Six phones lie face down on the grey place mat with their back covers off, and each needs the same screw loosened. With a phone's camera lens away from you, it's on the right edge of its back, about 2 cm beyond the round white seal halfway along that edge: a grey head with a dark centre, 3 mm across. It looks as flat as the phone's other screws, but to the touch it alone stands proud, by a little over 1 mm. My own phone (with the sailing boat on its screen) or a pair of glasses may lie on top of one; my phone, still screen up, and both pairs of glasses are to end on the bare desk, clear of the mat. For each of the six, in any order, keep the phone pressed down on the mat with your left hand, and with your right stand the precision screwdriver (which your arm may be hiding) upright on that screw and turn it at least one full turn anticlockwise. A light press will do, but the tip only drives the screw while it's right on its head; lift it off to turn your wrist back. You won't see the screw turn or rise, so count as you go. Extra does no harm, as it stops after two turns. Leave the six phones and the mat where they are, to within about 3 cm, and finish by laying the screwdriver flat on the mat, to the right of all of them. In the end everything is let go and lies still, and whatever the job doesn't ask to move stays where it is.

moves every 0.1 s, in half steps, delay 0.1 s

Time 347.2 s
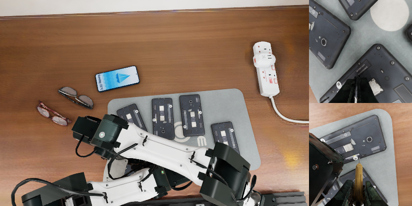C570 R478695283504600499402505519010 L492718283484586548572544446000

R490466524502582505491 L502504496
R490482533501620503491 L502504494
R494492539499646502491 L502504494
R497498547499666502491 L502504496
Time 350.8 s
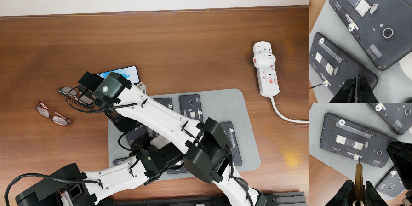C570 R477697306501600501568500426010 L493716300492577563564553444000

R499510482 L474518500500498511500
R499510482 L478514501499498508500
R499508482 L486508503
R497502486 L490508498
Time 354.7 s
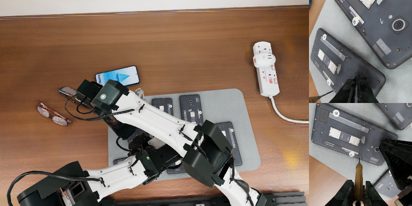C570 R476700303501600500570499428010 L490717301489576564562556445000

R505502498 L495508496
R504502500 L496508494
R504502500 L496508494
R504502500 L496508494
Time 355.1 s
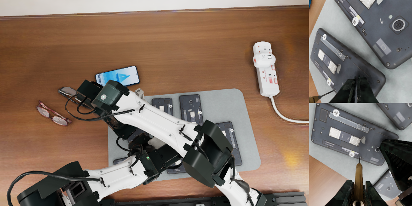C570 R476700303500600500570500428010 L490717301489576564562556445000

R504502500 L496508494
R504502500 L496508494
R503502499 L496508494
L496508494
L496508494
R503504499 L496508494
R503504499 L496508494
R503506499 L496508494
R503506499 L498508495
R503504499 L496508494
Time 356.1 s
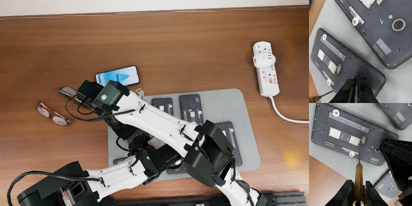C570 R476700303500600500569500428010 L490717301489576564562556445000

R503504499 L496508494
R502504501 L498508495
R502504501 L496508494
R502504501 L496508494
R502504501 L498508495
R502504501 L498508495
R502504501 L498508495
R502504501 L498508495
R502504501 L496508494
R500504500 L498508495
R502504501 L496508494
L498508495
R500504500 L496508494
L496508494
L496508494
L496508494
L496508494
L496508494
L496508494
L496508494
L496508494
L496508494
L496508494
R500492500 L496508494
R500482500 L496508494
R499466502 L496508494
R500450504 L498508495
R498460521 L496508494
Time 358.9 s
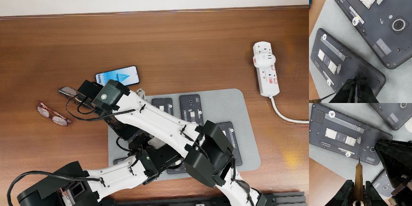C570 R478698301504600498569496428010 L490717301489576564562556445000

R495470537506500507491 L496508494
R496482529505500504491 L498508495
R497484527505500504491 L496508494
R496484520504498506491 L496508494
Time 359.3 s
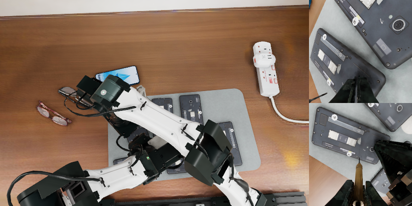C570 R478697303503600498569496428010 L490717301489576564562556445000

R493482517504498506491 L498508495
R495482517504498506491 L496508494
R493482517504500506491 L496508494
R494486513505500504491 L496508494
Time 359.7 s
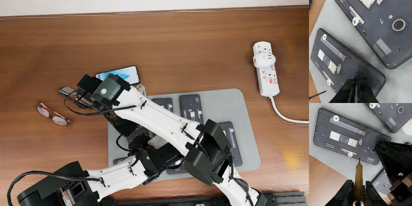C570 R478695305502600499570498428010 L490717301489576564562556445000

R494494504 L496508494
R495504496 L496508494
R493510491 L496508494
R492514488 L496508494
R494520484 L498508495
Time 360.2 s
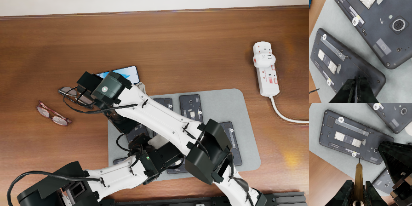C570 R477695305501600500570500428010 L490717301489576564562556445000

R496520483 L496508494
R496518483 L496508494
R496514483 L496508494
R496510483 L498508495
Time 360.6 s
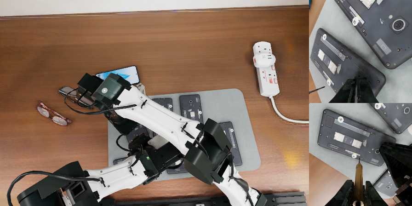C570 R477697305501600500569499428010 L490717301489576564562556445000

R496508483 L496508494
R496506485 L498508495
R496506485 L496508494
R496506485 L496508494
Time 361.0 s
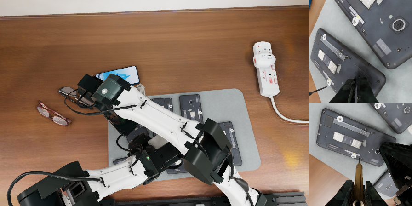C570 R477698305501600500569499428010 L490717301489576564562556445000

R497502488 L498508495
R499498493 L498508495
L498508495
R502496501 L496508494
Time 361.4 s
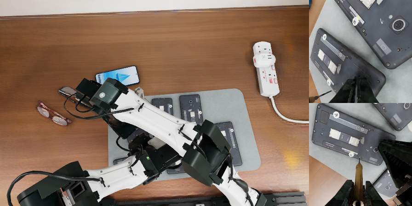C570 R477699303503600499569498428010 L490717301489576564562556445000

R500492500 L496508494
R499492502 L496508494
R500492500 L496508494
R500492500 L496508494
R500492500 L498508495
R499492502 L496508494
R499492502 L496508494
R499494502 L498508495
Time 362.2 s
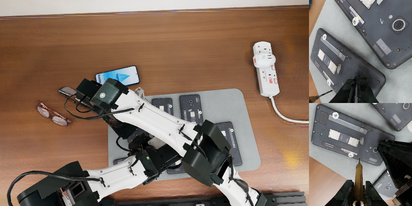C570 R477699303502600500569498428010 L490717301489576564562556445000

L498508495
L496508494
L496508494
R498500499 L496508494
R498502499 L498508495
R499504497 L496508494
R499506497 L498508495
R502508496 L496508494
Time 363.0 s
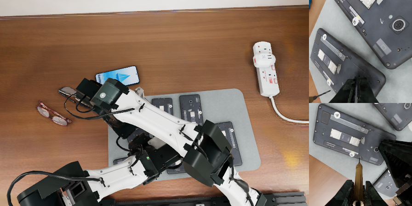C570 R476699303501600500569499428010 L490717301489576564562556445000

R502508496 L496508494
R502508496 L496508494
R502508496 L496508494
R502510496 L496508494
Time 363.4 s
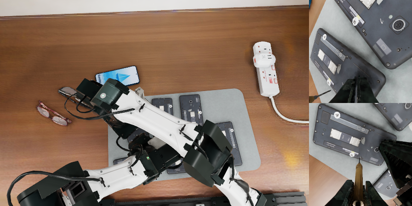C570 R476699303501600500569499428010 L490717301489576564562556445000

R502508496 L496508494
R502506496 L496508494
R502504496 L498508495
R501502498 L496508494
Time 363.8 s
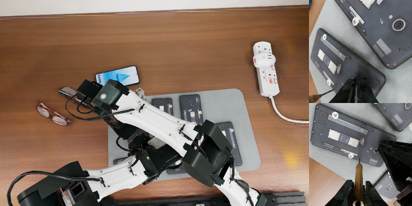C570 R477700303502600500569499428010 L490717301489576564562556445000

R499502497 L496508494
L496508494
L496508494
L496508494
L496508494
L498508495
L498508495
R500504500 L496508494
R501504498 L496508494
R501506498 L498508495
R501506498 L496508494
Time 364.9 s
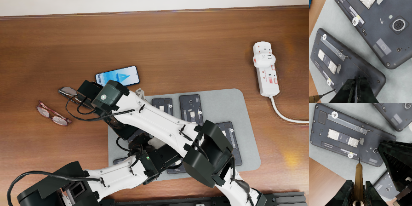C570 R477700303502600500570499428010 L490717301489576564562556445000

R501506498 L496508494
R501506498 L496508494
R501506498 L496508494
R501506498 L496508494
R500506500 L496508494
R501506498 L498508495
R500506500 L496508494
R501506498 L496508494
R501504498 L496508494
R500504500 L496508494
R500504500 L496508494
R500504500 L498508495
R500504500 L496508494
R500504500 L496508494
R500504500 L496508494
R500504500 L496508494
R500504500 L496508494
R500504500 L496508494
R500504500 L498508495
R500504500 L496508494
L498508495
L498508495
L496508494
L498508495
L498508495
R500492500 L496508494
R500482500 L496508494
R497466503 L498508495
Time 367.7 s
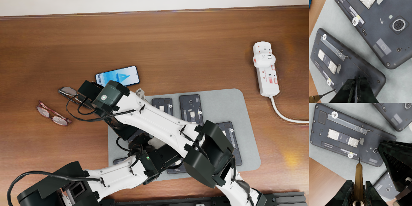C570 R477700303502600500569499428010 L490717301489576564562556445000

R498450504 L496508494
R498454519504500506491 L498508495
R502462531505500509491 L496508494
R506474527504500506491 L496508494
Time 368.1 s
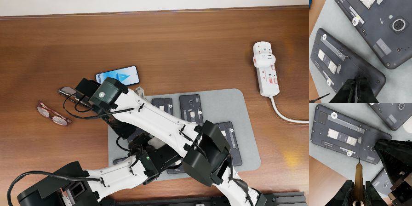C570 R477697303503600499570497428010 L490717301489576564562556445000

R506478522 L496508494
R505478519 L496508494
R504478517 L496508494
R504478517 L498508495
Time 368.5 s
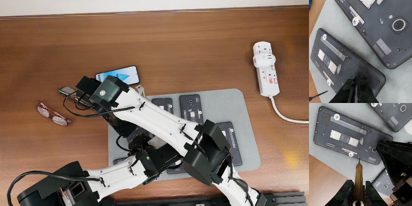C570 R477697304503600499570497428010 L490717301489576564562556445000

R504478517 L496508494
R502482512 L496508494
R498490504 L498508495
R495496496 L498508495
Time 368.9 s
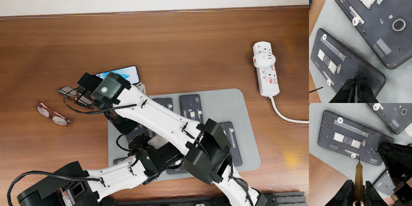C570 R477696305502600500570499428010 L490717301489576564562556445000

R493502491 L498508495
R492506488 L498508495
R494512484 L496508494
R496512483 L496508494
R496510483 L496508494
